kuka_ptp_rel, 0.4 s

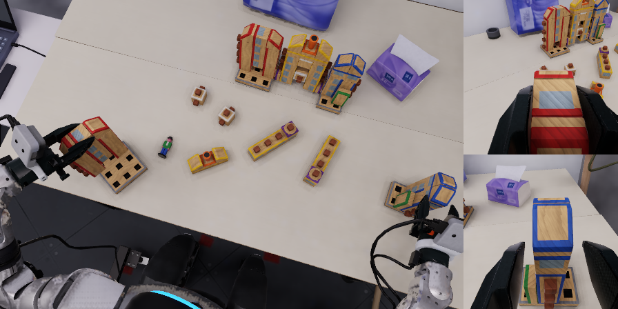R joints -22 -53 -11 17 43 27 18, 408 -347 153, 96 3 -28, 3 -100 -1, 49. L joints 23 53 68 -22 -48 49 -58, 223 323 239, 90 -35 -26, -37 -93 -1, 31. Camera 137 -22 857, 26 12 -96, 43 -90 0

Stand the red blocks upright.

R: GRIP(49.7)
L: PTP_REL {A1 0.34, A2 -4.31, A3 -4.58, A4 0.33, A5 3.67, A6 -5.60, A7 -0.65}
L: GRIP(0.0)
